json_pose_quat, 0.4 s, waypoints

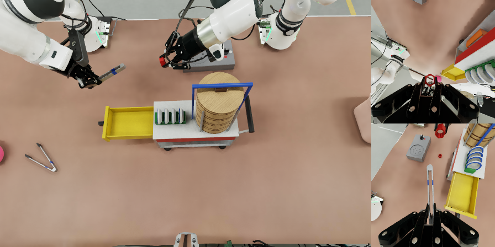R 409 -317 280, -13 34 -93, 93 36 0, 16. L 353 -63 315, 3 -78 -63, 89 30 -33, 32. Camera 829 27 933, -35 -2 -94, 0 100 -2
{"right": {"position": [0.409, -0.317, 0.280], "rotation": [0.152, -0.557, -0.810, -0.105], "gripper": 0.016}, "left": {"position": [0.353, -0.063, 0.315], "rotation": [0.240, 0.468, 0.771, -0.360], "gripper": 0.032}}

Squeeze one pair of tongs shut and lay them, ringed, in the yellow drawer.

{"right": {"position": [0.410, -0.317, 0.281], "rotation": [0.151, -0.557, -0.810, -0.106], "gripper": 0.000}, "left": {"position": [0.353, -0.132, 0.324], "rotation": [0.265, 0.411, 0.763, -0.423], "gripper": 0.000}}
